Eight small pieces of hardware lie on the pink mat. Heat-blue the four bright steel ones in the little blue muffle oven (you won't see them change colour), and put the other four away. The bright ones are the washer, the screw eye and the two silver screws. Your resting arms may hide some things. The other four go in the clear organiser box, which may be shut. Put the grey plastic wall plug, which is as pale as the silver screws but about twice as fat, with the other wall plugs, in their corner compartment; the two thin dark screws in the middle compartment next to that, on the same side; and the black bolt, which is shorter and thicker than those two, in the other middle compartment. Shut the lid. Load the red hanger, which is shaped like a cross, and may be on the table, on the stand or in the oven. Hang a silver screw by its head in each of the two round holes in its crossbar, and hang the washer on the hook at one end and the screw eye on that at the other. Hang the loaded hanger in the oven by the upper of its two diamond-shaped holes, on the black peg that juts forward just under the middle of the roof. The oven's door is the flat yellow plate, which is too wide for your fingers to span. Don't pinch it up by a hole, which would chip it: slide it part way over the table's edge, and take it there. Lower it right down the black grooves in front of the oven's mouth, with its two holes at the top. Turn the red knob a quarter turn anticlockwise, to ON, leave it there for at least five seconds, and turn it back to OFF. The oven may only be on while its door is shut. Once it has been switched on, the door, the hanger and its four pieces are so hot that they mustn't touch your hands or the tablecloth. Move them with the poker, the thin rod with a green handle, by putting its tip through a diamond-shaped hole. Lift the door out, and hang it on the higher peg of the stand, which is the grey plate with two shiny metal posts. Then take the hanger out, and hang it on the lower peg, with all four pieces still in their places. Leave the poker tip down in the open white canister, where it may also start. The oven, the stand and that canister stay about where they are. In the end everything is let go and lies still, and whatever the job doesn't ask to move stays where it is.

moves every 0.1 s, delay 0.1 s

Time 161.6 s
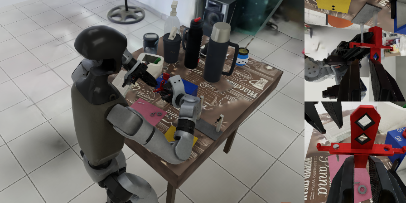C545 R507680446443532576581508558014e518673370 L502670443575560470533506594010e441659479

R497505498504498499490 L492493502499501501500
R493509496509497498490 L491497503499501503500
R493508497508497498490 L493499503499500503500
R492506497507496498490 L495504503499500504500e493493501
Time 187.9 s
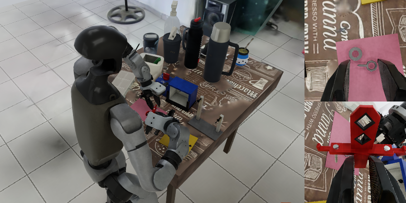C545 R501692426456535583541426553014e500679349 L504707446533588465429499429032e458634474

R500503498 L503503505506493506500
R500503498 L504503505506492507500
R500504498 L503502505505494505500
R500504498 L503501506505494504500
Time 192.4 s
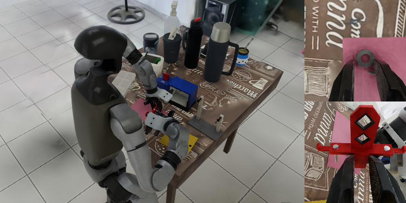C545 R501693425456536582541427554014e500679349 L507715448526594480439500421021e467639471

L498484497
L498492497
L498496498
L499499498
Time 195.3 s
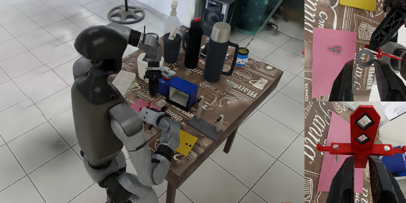C545 R495699437457537582541427555014e498686357 L501686445499583444455450426021e463628470

R497498502 L496491501492497508500e503506501
R497498502 L498493501494498505500
R497498502 L498493501494498505500
R498498502 L497494499493498506500
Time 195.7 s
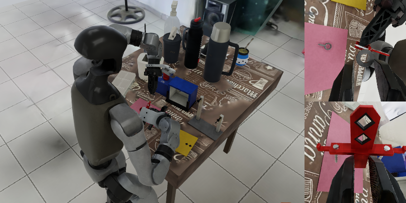C545 R494699437457537582541427555014e498686357 L499683445494577437461440430021e464630470

R499499502 L497496500494498506500
L497500500496498504500
L497502499498499502500
L497503497498499502500
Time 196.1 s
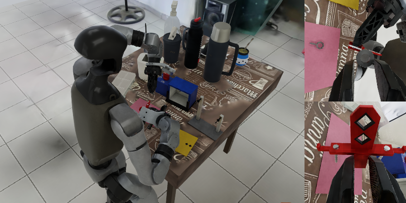C545 R494699438456537582541427554014e498686358 L499682445491573432466434433021e465630469

L497504496
L498503496
L498503496
L499503496
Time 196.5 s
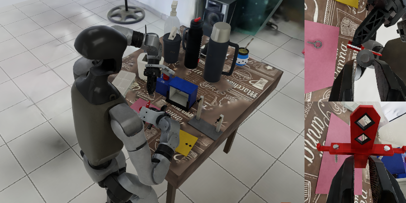C545 R494699438456536582541427554014e498686358 L498683444490572432467433434021e465631470

L498503495
L499504495
L498504495
L499504496
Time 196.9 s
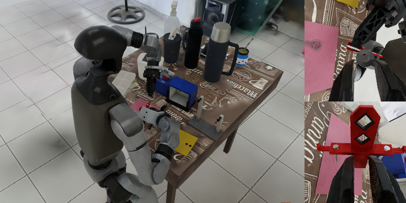C545 R494699438456536582541427554014e498686358 L497685443490572432467433434021e465632470

L498503495
L499502497
L499501498
hold
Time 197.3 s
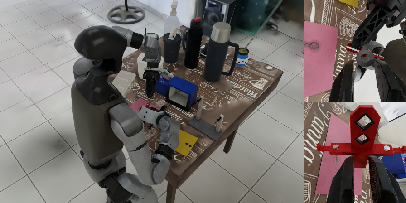C545 R494699438456536582541427554014e498686358 L497686442490572432467433434021e465632470

hold
L500501498
L499503497
L499504496
L499503497
L500501498
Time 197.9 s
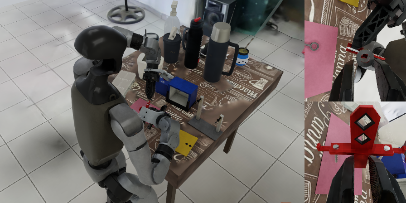C545 R494699438456536582541427554014e498686358 L497687441490572431467433434021e465633470

hold
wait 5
L500501500
L500502500
L499502499
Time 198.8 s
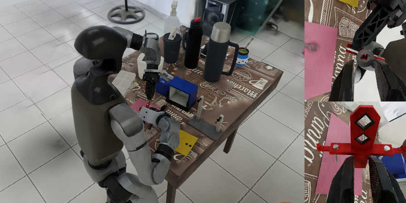C545 R494699438456536582541427554014e498686358 L497687441490572431468432434021e465633471

L499502498
L499502498
L498503498
L498504497
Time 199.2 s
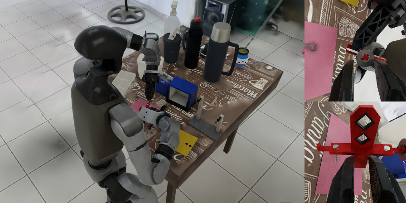C545 R494699438456536582541427554014e498686358 L496688440490572431468432434021e464633471

L498504497
L499502497
L500502499
L501502501
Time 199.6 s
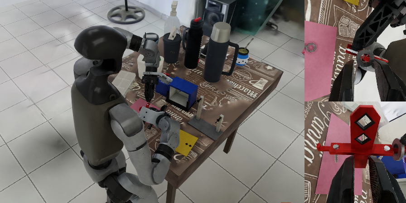C545 R494699438456536582541427554014e498686358 L496689439490572431468432434021e464634471

L501502501
L501501501e500505501
hold
hold
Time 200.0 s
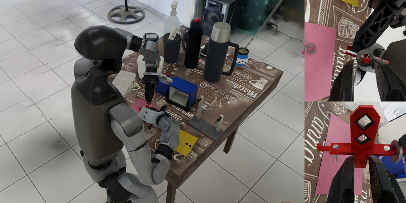C545 R494699438456536582541427554014e498686358 L496690439490571430468431435021e464635471

L501500502
L501500502
hold
hold
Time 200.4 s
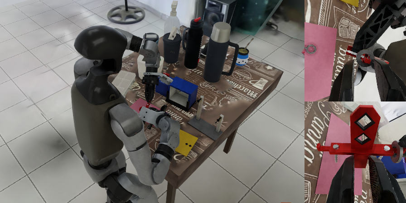C545 R494699438456536582541427554014e498686358 L496690439491571431467432434021e464635472

hold
hold
L499500500501500500514
L499500500501500500515
L500500500500500500509
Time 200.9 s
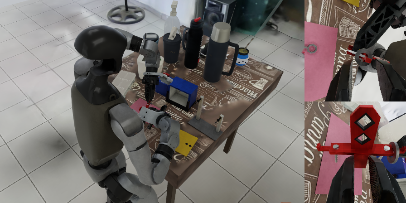C545 R494699438456536582541427554014e498686358 L496690440490572431468432434030e464635472

hold
hold
hold
hold
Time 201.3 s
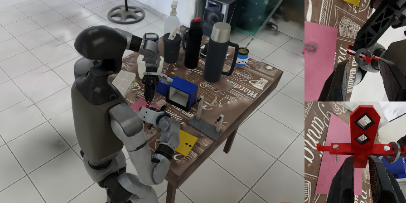C545 R494699438456536582541427554014e498686358 L496690440491572431468432434035e464635472

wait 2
L501496504
L503491508
L504489511
L503491509
R505499497500503503490 L503492509502502499500
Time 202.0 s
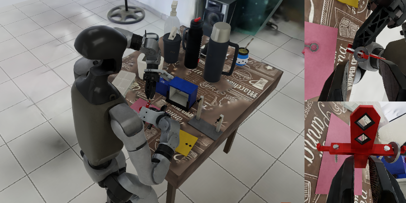C545 R494699438456536582541427554014e498686358 L497687442491571430468432435035e464634471

R510499494499507507490 L503492509502504498500
R515498492498509510490 L502495507503507497500
R518499491497510511490 L500499505504509496500
R518499491498510511490 L500501503505511495500
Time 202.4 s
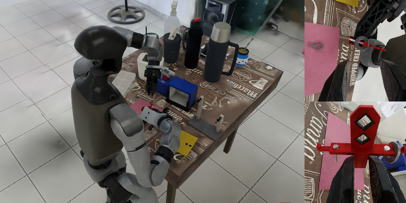C545 R497698436459534585550431552014e497686356 L498684444489573432462434435035e465633470

R513500493498508508490 L499501502504508497500
R513500493498508508490 L499501501503509496500
R515499492498509509490 L499501501504510496500
R517499491498510511490 L500502501504512495500
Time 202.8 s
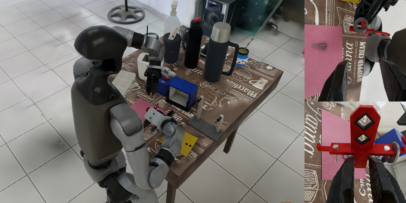C545 R501698434463531588562438548014e496685354 L498685444485576436452438438035e466632469

R513500493498507508490 L500502501504509496500
R514500492497507508490 L500502502504509496500
R515500491497508509490 L500502502504511495500
R517500490497510511490 L500503502504512494500
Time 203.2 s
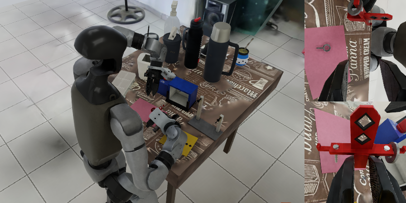C545 R505698432468529590572445543014e495684352 L498685444482579441442443442035e466631469

R513500492498508508490 L499502501503509496500
R513501492497508508490 L499502501504509496500
R515500491497508509490 L500503502505511495500
R517500490497509511490 L500504502505513494500
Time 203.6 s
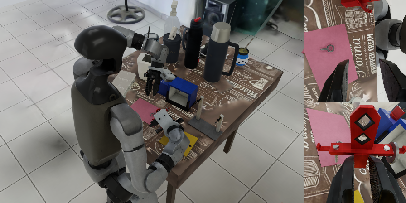C545 R510698429474528592581455537014e494683350 L498686444479582446432448448035e466631469

R513499492498507508490 L501503502504509496500
R513501491498508508490 L501503501504509496500
R514500490497509509490 L501503501504510495500
R517500489497510510490 L500504502504512494500
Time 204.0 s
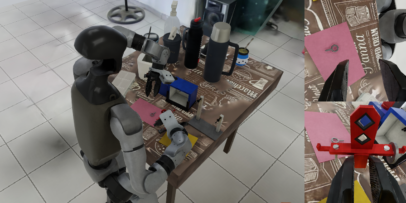C545 R514698427479527594588464530014e494683349 L498687445477585452424454455035e467631468

R513499492498507507490 L500503502503509495500
R513499492498507508490 L501503502504509495500
R515500490498508509490 L501504502504510495500
R517500488497510511490 L501505502505512494500
